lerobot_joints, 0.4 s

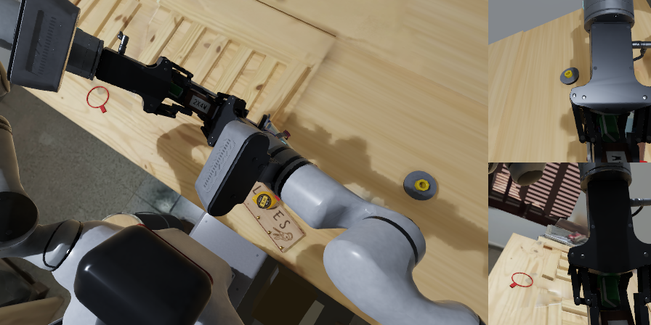R joints 83 41 -144 -110 -30 -20 116, 322 83 369, 21 87 -44, 92 -2 40, 30. L joints -47 -54 65 99 66 98 -141, 317 121 384, 30 -66 -69, -91 1 -40, 39. Camera 228 -95 763, 11 19 -97, 54 -84 -10
{"right_j1.pos": 82.9, "right_j2.pos": 41.1, "right_j3.pos": -143.6, "right_j4.pos": -109.6, "right_j5.pos": -30.3, "right_j6.pos": -19.9, "right_j7.pos": 115.9, "right_grip.pos": 46, "left_j1.pos": -47.3, "left_j2.pos": -53.5, "left_j3.pos": 65.3, "left_j4.pos": 99.2, "left_j5.pos": 65.7, "left_j6.pos": 98.1, "left_j7.pos": -140.6, "left_grip.pos": 61}

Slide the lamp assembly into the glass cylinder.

{"right_j1.pos": 82.9, "right_j2.pos": 41.1, "right_j3.pos": -143.6, "right_j4.pos": -109.6, "right_j5.pos": -30.3, "right_j6.pos": -19.9, "right_j7.pos": 115.9, "right_grip.pos": 0, "left_j1.pos": -46.6, "left_j2.pos": -47.9, "left_j3.pos": 60.0, "left_j4.pos": 91.7, "left_j5.pos": 60.7, "left_j6.pos": 104.4, "left_j7.pos": -137.8, "left_grip.pos": 61}
